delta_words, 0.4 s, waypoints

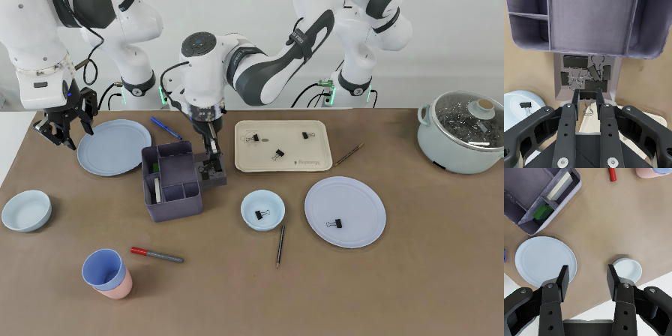R -367 594 501, -6 100 -1, -51 -4 -86, 48. L -96 753 584, 0 100 -1, -30 1 95, 24. Camera 886, 2 81 58, 100 -2 0

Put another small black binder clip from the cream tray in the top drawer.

R right 0 tipaway 0 open 1 L left 16 down 39 near 13 tipaway 1 cw 4 close 24
